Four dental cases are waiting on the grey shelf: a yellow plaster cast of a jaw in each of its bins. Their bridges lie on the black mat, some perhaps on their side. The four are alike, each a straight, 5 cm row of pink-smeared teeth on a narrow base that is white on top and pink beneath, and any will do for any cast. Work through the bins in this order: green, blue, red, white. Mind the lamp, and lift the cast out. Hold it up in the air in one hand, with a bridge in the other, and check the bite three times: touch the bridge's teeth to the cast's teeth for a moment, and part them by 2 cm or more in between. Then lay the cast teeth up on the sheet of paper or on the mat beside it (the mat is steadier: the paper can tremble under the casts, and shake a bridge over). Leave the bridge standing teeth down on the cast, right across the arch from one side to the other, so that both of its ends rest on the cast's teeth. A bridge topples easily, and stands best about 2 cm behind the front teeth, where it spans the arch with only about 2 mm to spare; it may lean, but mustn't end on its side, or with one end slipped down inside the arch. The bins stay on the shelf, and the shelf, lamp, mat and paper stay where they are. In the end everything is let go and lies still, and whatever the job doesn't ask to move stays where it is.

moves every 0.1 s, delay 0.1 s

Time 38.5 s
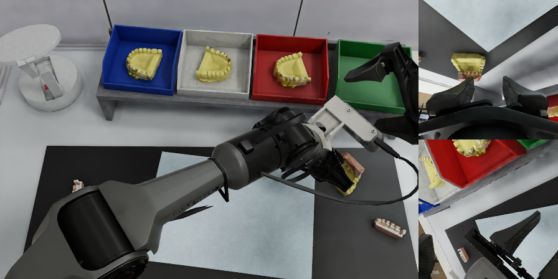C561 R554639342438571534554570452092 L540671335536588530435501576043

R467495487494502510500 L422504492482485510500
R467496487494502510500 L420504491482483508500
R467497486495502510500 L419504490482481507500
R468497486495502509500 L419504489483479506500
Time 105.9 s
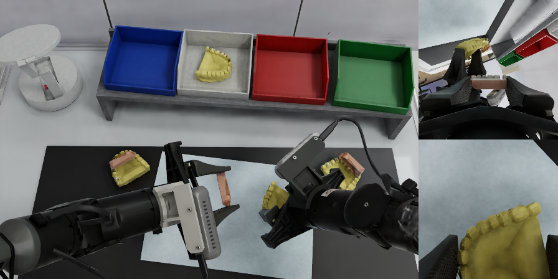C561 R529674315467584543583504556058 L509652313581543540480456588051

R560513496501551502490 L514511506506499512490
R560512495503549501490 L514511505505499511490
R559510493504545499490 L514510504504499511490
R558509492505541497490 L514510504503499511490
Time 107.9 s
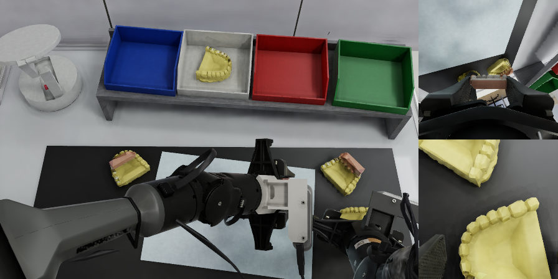C561 R561682310515579560594507467076 L533668316561575526505463593051

R505469491499500505500 L519505492487505496490
R505477496500502513500 L520505491487505495490
R506486501501503520500 L521504490486506494490
R508493501502503522500 L522503490486506493490
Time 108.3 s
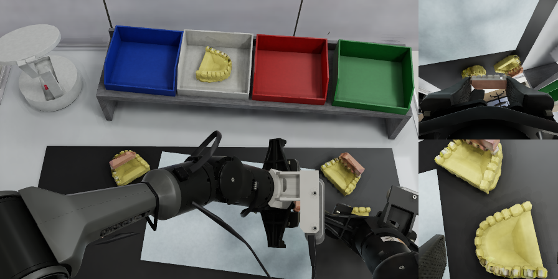C561 R560672309505579561591522464076 L539671315565575514507476597051

R511497497500503521500 L523502489487506491490
R511499495499503519500 L524501489487506490490
R513499490495502514500 L524501489488506490490
R515500486491502511500 L525500488488507489490
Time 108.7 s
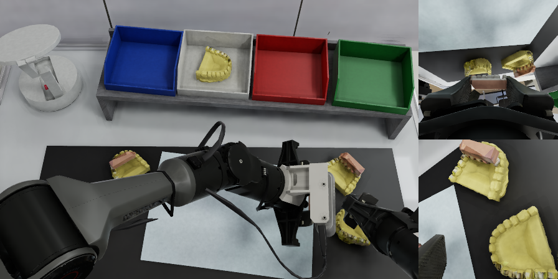C561 R564669310489577562579545458076 L546673314572570502509488599051

R513500484489500506500 L523500489489506489490
R514502484488501500500 L516498491493505492490
R520499484486502496500 L515497491493504492490
R527497483484505494500 L515496491494504492490
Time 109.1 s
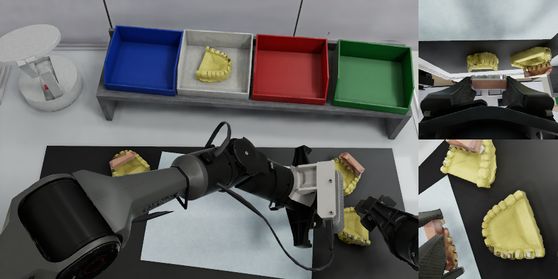C561 R567668305484583553575545452076 L552675312577564493512496599051

R530494481483506493500 L516496491494504491490
R522497485488505494500 L512496493495504493490
R514500491493502496500 L507494494497503495490
R508502496497501497500 L503493494498503497490
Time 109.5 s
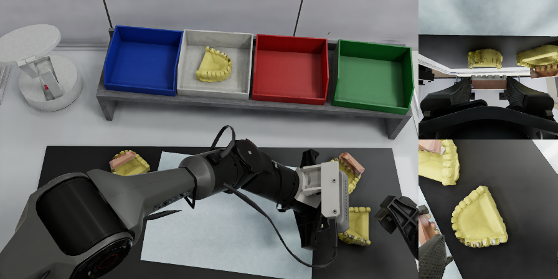C561 R573667300490591541574534442076 L556676311580559489514500599051

R506502499 L502493495499502498490
R504502500 L502493495499502498490
R504502500 L502493495499502498490
R504501500 L502493496499502498490
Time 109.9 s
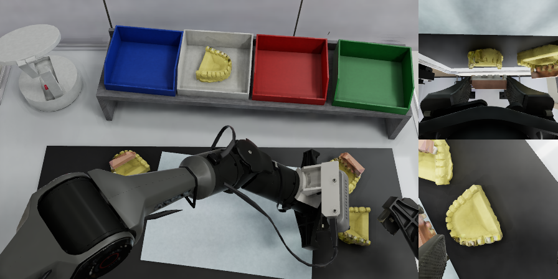C561 R574667300491591541573534441076 L556676311580559489514500599051

R504501500 L501493496499502498490
R504501500 L501493496499502498490
R504502500 L501494495499502498490
R504502500 L502494495499502498490
R504502500 L501494495499502498490
R504501500 L501494495499502498490
R503501501 L501494495499502498490
R503502500 L507498493499503498490
R504501500 L513502491499503497490
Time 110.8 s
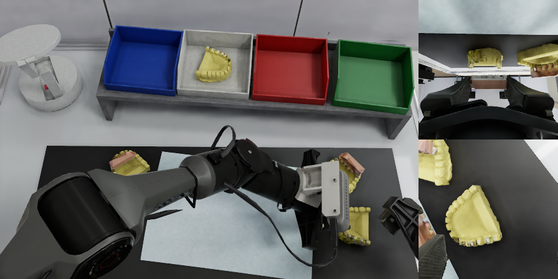C561 R574667300491591541573534441076 L556675311581558489514499599051

R504502500 L515504492499503497490
R504502500 L516506490499503497490
R503502500 L513503490499503498490
R503502500 L511500491499502498490
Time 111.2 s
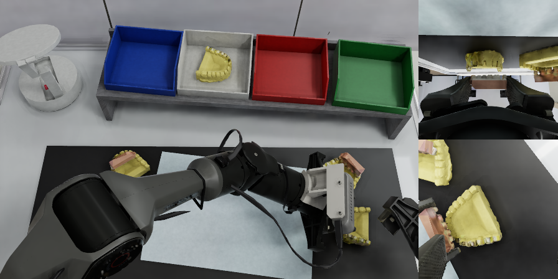C561 R574667300491591541573534441076 L560679310581557488515500599051

R503502500 L507500492
R504501501 L505501493
R504502500 L504501494
R504502500 L503501494
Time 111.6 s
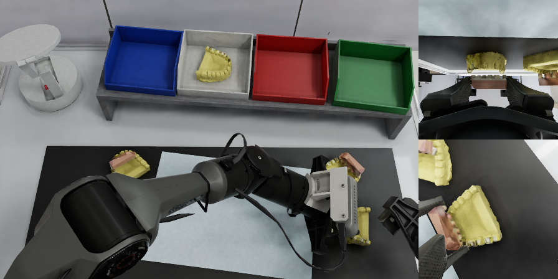C561 R574667300491591541573534441076 L561680310582556487515501599051

R503502500 L503500494
R503502500 L503499495
R504502500 L503498495
R504502500 L503498494
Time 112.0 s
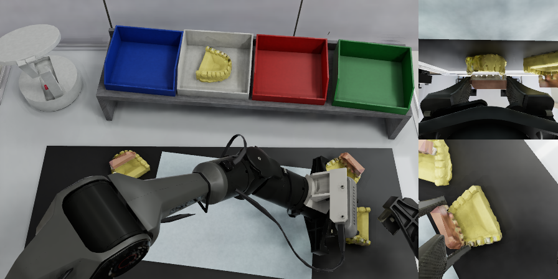C561 R574667300491591541573534441076 L561680310582556487515500599051

R504502500 L503497494
R503502500 L503497495
R503502500 L503497495
R503502500 L503497495
R504502500 L503497495
R504502500 L503497495
R504502500 L503497495
R503502500 L502498496
R503502500 L501498497
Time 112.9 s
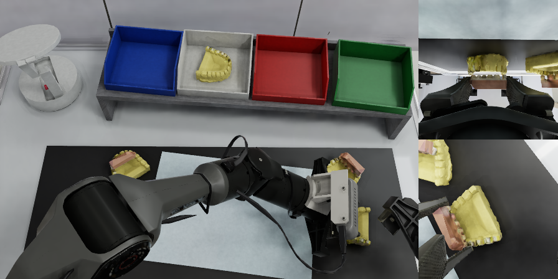C561 R574667300491591541573534441076 L561680309582556487516500599051

R503502500 L501498498
R504502500 L501498498
R504502500 L501498498
R504502500 L501498499
R503502500 L500498499
R503502500
R504502500
R504502500
R504502500
R503501500
R503502500 L500500499
R503502500 L500501500500501499490
R504502500 L500502501
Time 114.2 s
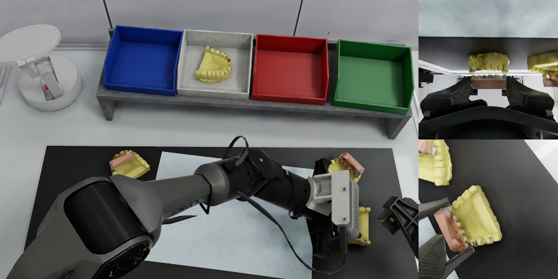C561 R574667300491591541573534441076 L562680308582555486516500599051

R504502500 L500502501
R504502500 L499503502
R503502500 L499502502
R503502500 L499502503
